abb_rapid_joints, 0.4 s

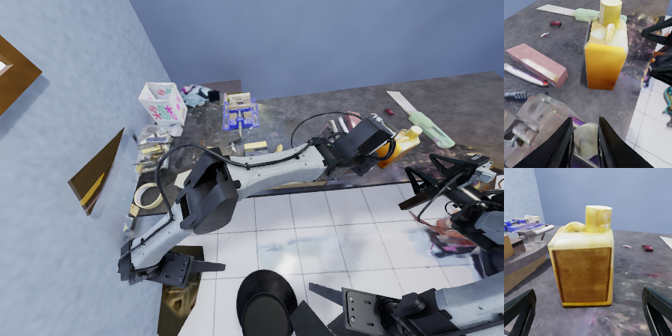R joints -40 128 46 73 -76 -9, 401 -438 81, 81 58 -4, 58 -81 0, 97. L joints -57 146 128 -16 -9 -6, 395 -256 121, 57 -61 -55, -73 -69 0, 24. Camera 46 -13 564, 49 16 -86, 18 -98 -8
T_ROB_R: MoveAbsJ [-40.4,128.4,45.7,73.2,-76.0,-9.2], vmax, fine, tool0;
T_ROB_R: g_MoveTo 97.3;
T_ROB_L: MoveAbsJ [-57.3,146.1,127.7,-15.5,-8.8,-5.7], vmax, fine, tool0;
T_ROB_L: g_MoveTo 23.9;

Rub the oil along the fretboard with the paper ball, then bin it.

T_ROB_R: g_MoveTo 98.0;
T_ROB_L: MoveAbsJ [-56.5,139.9,115.4,-9.4,-8.3,-5.2], vmax, fine, tool0;
T_ROB_L: g_MoveTo 17.1;
